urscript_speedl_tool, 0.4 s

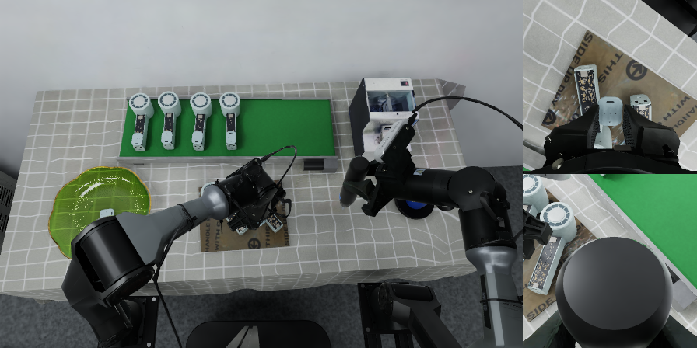R 192 612 247, -57 72 39, 58 2 81, 37. L 3 781 212, 3 100 1, -81 3 -58, 26. Camera 857, 1 92 38, 100 -1 0

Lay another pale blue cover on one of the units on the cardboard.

speedl(in_tool([0.000, 0.000, 0.000, 0.00, 0.00, 0.00]), a=5) # right
rq_move(255) # right
speedl(in_tool([0.032, -0.044, 0.023, 0.00, -0.03, -0.08]), a=5) # left
rq_move(215) # left
